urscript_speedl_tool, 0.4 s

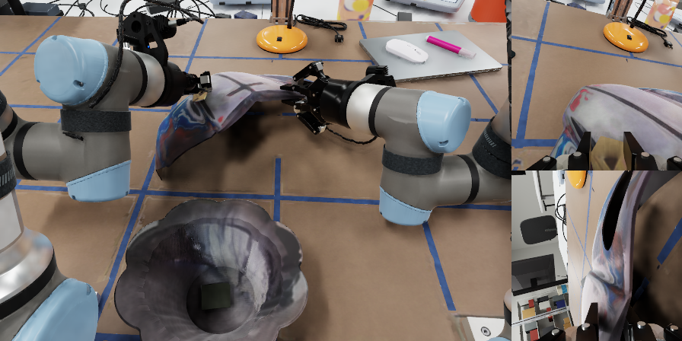R 60 394 572, -62 34 71, 13 93 -34, 22. L -114 384 579, 32 57 76, 94 -28 -19, 30. Camera 481, -1 73 68, 100 1 0

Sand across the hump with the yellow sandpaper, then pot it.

speedl(in_tool([0.000, 0.000, 0.000, 0.00, 0.00, 0.00]), a=5) # right
rq_move(254) # right
speedl(in_tool([0.010, 0.014, 0.012, 0.02, 0.00, 0.01]), a=5) # left
rq_move(253) # left
